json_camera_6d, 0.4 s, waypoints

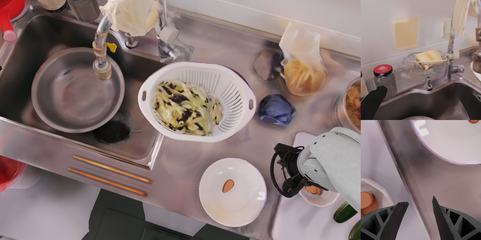R 279 131 829, 0 24 97, -76 -64 15, 33. L -440 -145 727, 72 -54 43, 66 72 -21, 82. Camera 937, 0 -28 -96
{"right": {"position": [0.279, 0.131, 0.829], "rotation": [-0.654, 0.735, -0.180, -0.756, -0.637, 0.151], "gripper": 0.033}, "left": {"position": [-0.440, -0.145, 0.727], "rotation": [0.200, -0.435, -0.878, 0.661, 0.721, -0.207], "gripper": 0.082}}

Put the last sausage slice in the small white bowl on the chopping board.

{"right": {"position": [0.142, 0.163, 0.855], "rotation": [-0.639, 0.738, -0.216, -0.769, -0.614, 0.178], "gripper": 0.032}, "left": {"position": [-0.440, -0.145, 0.727], "rotation": [0.200, -0.435, -0.878, 0.661, 0.721, -0.207], "gripper": 0.082}}
